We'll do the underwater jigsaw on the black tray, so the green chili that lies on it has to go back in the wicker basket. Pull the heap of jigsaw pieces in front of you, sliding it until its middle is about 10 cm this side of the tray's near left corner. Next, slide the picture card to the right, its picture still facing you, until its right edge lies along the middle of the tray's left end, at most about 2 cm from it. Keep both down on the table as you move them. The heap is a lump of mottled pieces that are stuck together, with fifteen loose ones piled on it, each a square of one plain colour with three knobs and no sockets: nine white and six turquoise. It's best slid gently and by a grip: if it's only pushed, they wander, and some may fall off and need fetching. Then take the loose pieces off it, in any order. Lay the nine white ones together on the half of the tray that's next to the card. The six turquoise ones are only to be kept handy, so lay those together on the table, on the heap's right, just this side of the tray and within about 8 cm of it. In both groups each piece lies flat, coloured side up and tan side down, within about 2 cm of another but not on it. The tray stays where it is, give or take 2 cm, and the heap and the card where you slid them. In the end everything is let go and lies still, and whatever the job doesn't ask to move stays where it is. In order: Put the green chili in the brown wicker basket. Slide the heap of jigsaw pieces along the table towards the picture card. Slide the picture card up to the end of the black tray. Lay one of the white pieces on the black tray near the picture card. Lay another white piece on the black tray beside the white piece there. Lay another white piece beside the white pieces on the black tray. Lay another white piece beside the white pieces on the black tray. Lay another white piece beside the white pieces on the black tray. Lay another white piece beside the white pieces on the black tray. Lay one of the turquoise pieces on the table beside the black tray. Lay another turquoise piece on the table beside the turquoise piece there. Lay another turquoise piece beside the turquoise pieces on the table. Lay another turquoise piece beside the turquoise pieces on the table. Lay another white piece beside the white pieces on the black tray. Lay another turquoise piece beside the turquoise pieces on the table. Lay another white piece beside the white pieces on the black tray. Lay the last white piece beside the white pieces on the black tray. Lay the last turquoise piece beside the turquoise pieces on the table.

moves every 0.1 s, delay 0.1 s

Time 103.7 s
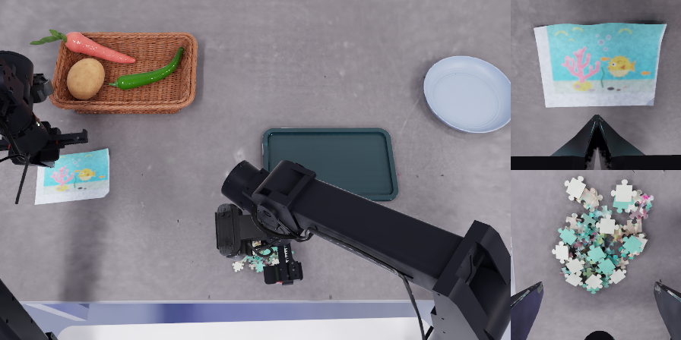C566 R509698302503600500485500599086 L407687336499600503599500512000

L501510502
L501519505
L501530509
L500533511
L500531511
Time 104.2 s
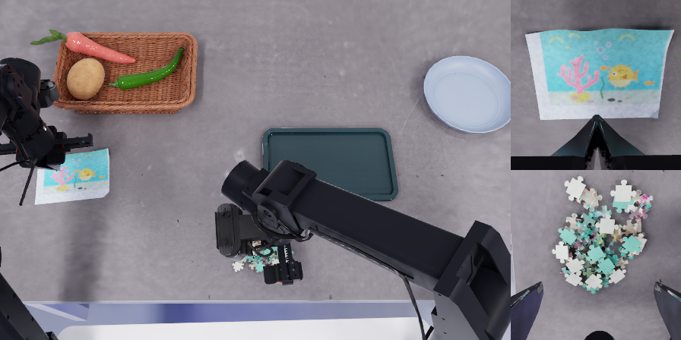C566 R509697303503600500485500599086 L408694337499600503599500512000

L500519508500499499500
L501516505
L501516503
L501517503
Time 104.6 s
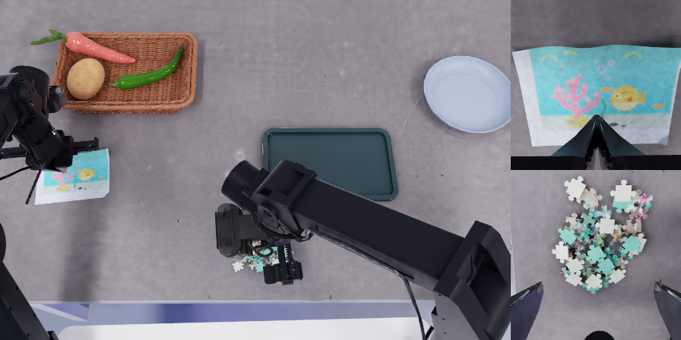C566 R509697303503600500485500599086 L407702340499600503599500512000

L501512503
L501510502
L502510501
L502511500
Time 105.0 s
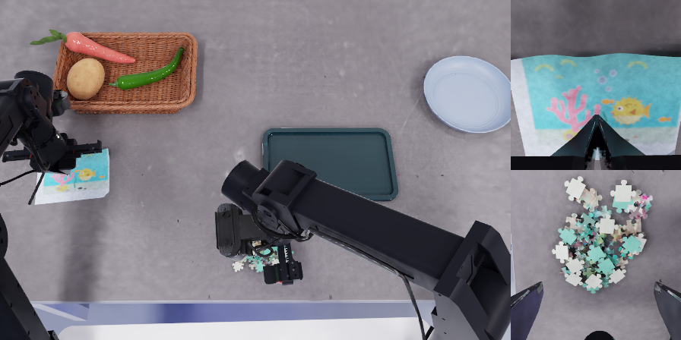C566 R509697303503600500485500599086 L407706341499600503599500512000

L501509500
L501509500
L501510500
L501508500
